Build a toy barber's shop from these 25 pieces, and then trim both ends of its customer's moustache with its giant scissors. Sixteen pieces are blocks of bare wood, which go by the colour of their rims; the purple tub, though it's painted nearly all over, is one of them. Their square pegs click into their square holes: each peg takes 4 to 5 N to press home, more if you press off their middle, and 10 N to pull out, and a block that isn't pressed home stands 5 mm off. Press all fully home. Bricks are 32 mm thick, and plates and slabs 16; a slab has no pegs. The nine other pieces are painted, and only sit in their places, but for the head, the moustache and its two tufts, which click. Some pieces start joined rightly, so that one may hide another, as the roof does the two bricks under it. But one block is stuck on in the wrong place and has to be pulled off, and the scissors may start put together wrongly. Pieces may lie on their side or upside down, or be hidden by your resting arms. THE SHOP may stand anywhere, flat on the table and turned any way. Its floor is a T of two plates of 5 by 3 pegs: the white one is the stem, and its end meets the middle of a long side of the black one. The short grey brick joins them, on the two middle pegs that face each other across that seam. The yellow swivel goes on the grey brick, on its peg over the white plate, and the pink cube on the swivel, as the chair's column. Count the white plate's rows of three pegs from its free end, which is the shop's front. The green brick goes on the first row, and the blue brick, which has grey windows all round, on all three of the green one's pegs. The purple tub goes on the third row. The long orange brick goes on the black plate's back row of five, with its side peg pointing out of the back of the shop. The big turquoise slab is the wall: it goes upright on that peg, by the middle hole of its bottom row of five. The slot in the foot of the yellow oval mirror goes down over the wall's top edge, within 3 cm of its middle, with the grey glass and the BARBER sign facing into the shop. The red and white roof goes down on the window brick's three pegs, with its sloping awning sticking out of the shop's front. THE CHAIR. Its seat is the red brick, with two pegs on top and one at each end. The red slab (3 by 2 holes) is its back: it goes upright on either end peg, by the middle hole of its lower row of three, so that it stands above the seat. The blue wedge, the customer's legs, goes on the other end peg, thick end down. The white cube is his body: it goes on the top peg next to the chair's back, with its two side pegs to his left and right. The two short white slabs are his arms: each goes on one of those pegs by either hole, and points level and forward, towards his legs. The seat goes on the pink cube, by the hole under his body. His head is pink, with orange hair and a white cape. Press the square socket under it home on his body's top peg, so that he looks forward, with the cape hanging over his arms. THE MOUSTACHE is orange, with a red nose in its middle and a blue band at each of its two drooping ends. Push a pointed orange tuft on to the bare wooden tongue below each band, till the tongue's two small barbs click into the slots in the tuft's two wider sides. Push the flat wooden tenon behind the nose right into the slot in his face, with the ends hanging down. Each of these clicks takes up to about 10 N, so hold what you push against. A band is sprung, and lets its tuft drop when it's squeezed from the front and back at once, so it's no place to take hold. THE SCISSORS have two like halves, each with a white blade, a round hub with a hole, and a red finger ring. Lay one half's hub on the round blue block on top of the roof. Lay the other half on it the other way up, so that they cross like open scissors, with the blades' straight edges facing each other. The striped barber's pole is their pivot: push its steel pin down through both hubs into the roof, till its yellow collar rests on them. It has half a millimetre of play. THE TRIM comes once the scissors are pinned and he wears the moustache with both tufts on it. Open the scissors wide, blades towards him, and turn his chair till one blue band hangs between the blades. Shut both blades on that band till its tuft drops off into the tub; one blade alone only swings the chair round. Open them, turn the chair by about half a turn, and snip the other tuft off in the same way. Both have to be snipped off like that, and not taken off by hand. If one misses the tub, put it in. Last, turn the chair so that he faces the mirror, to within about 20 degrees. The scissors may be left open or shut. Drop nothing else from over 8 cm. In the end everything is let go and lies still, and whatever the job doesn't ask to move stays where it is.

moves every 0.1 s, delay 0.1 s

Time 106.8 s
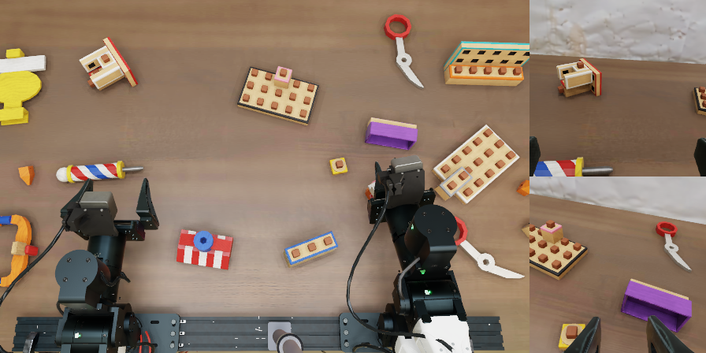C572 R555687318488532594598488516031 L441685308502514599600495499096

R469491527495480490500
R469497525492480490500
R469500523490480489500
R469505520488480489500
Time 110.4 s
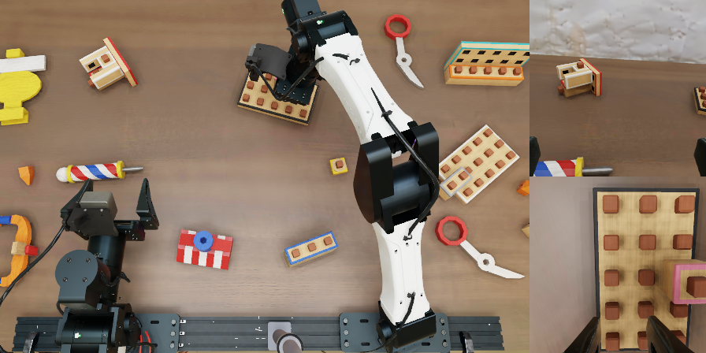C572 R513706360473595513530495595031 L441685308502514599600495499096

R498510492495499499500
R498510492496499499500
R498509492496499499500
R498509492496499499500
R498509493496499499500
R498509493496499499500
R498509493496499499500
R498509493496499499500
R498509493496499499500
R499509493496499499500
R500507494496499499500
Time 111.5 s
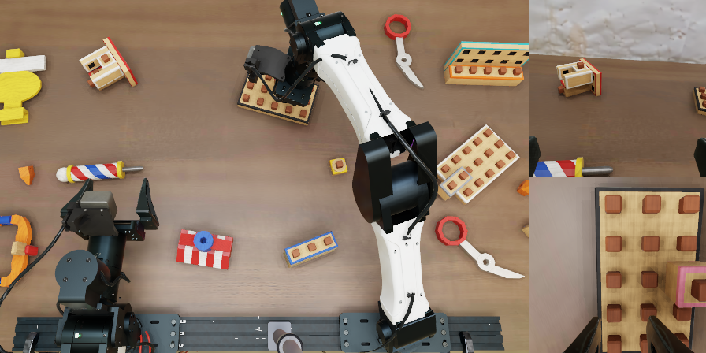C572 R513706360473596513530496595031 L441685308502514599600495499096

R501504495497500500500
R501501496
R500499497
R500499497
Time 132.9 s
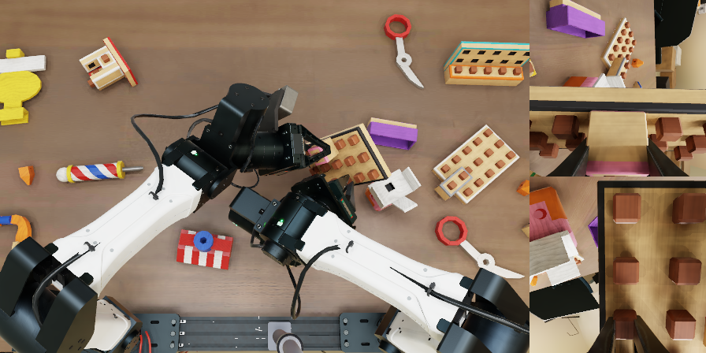C572 R540683307554555564449461576013 L527674317586548514550414490031

R525505494495507493490 L503495471489512497490
R506501496498501497490 L502499488495505499490
R498500497500499500490 L501502498498501500490
R492499499501497502490 L501502504501499501490
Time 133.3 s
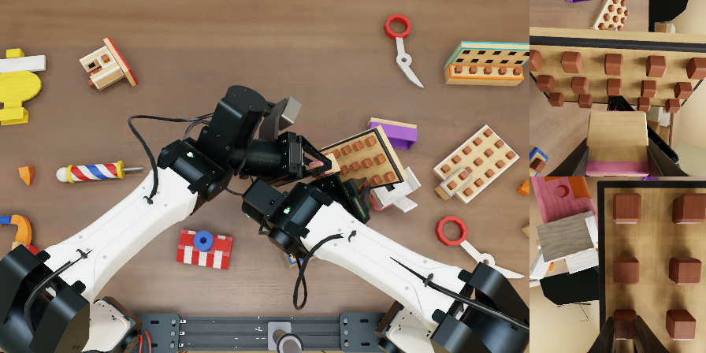C572 R546684306561554558452467581013 L527672310588547503547412492031

R488498500502496503490 L501503507503497501490
R486497501503496504490 L502503510504496501490
R488497502503496504490 L502505510504496501490
R487496503503496504490 L502507513504495502490
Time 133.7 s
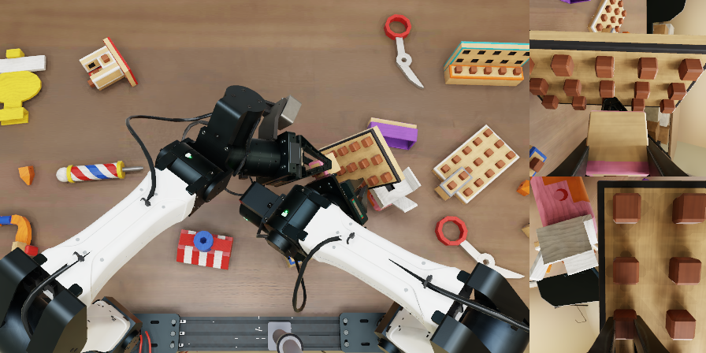C572 R545684306560554559451467581013 L527671310589546504546412492031

R487496503504496505490 L501509515505494503490
R485495503504496505490 L501508518505493503490
R484494503504496506490 L501508519506493503490
R485493503504496505490 L501508518506493502490
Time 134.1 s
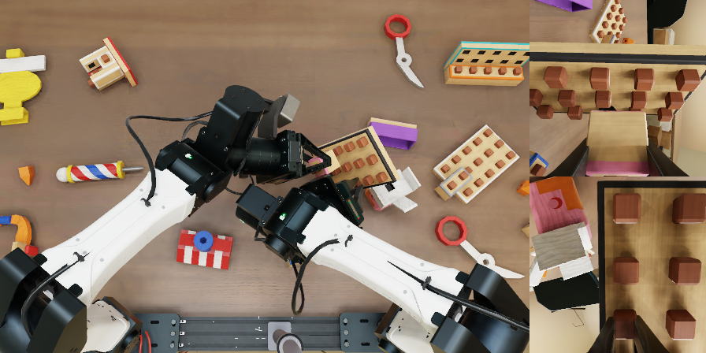C572 R543684306558554561449465579013 L527671312588546507547412490031

R487493503504497505490 L501508516505494502490
R490494503503497504490 L501508514504495502490
R492494503503498504490 L501508512503496502490
R492494503503498504490 L501508511502496502490
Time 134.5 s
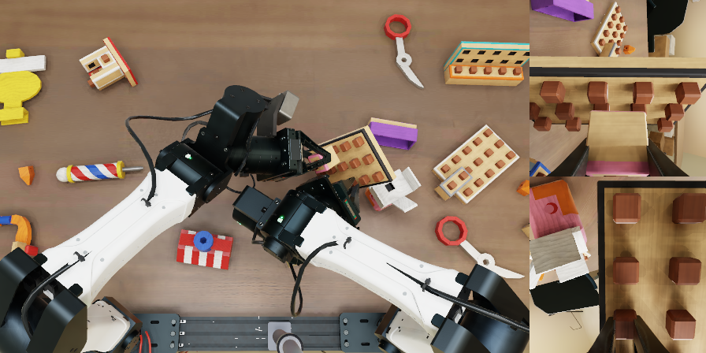C572 R541684307556554562449463578013 L527671313588546510547413489031

R493494502503498504490 L501508511502496502490
R493494502502498503490 L501508511502496502490
R493494502502498503490 L501508511502496502490
R493494502502498503490 L501508511502496502490
R493494502503498503490 L501508511502496502490
R493494502503498503490 L501508509501497502490
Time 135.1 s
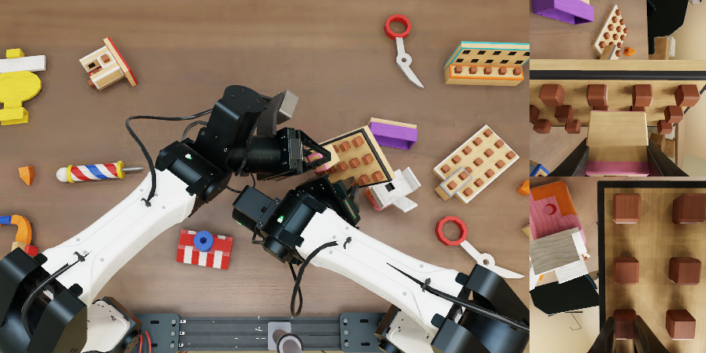C572 R541684307556554563449463578013 L527671314588546512548413489031

R493494502503498503490 L501508507
R493494502502498503490 L501508505
R493494502502498503490 L501507503
R494494502502498503490 L502507503
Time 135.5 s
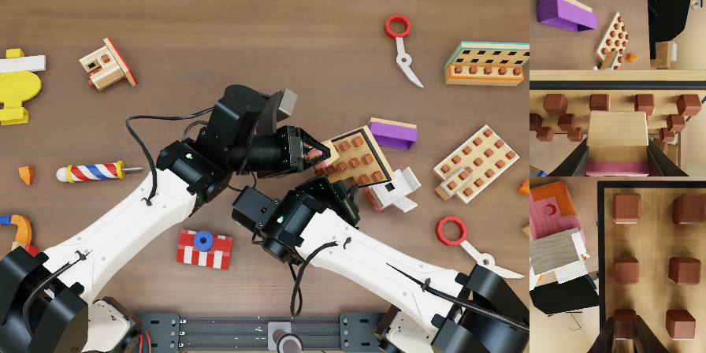C572 R541684307556554563448463577013 L527672315587547514548413488031

R495495502502499503490 L501507503
R495495502502499503490 L502506503
R495495502502499503490 L501506502
R495495502502499503490 L501506502
R495495502502499503490 L501506502
R495495501502499503490 L501506502
R495495501502499503490 L501506502
R496495501502499503490 L501506502
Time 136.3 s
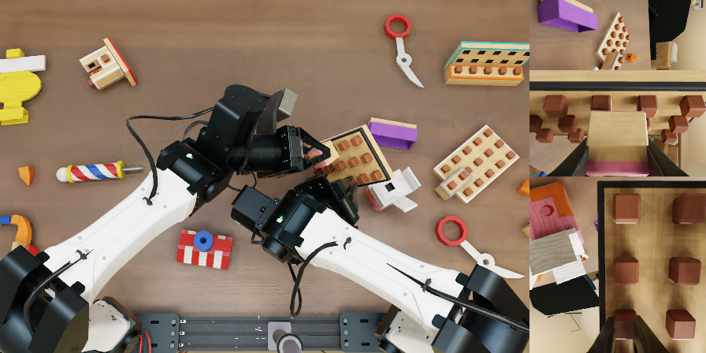C572 R540683307555555563448463577013 L527672315587547514549413489031

R497496501502499502490 L501503502
R497496501502499502490
R497496501
R497496501
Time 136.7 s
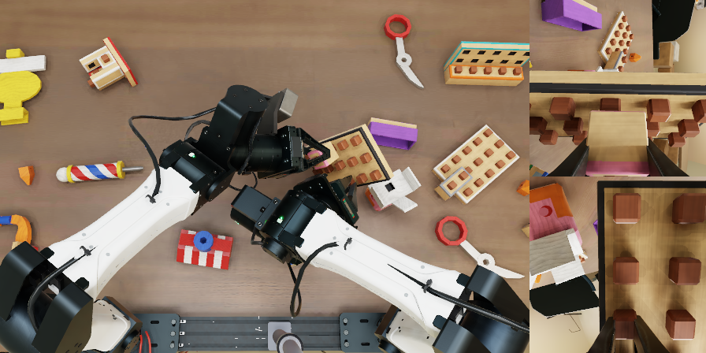C572 R540683307555555564448462577013 L527674316587548514549414490031

R497496501
R497496501
R497496501
R498497501
R498497501 L501498501
R499498501 L501498501
R499498501 L501498501
R499498501 L501498501
R499498501 L501498501
R499498501
R498498501
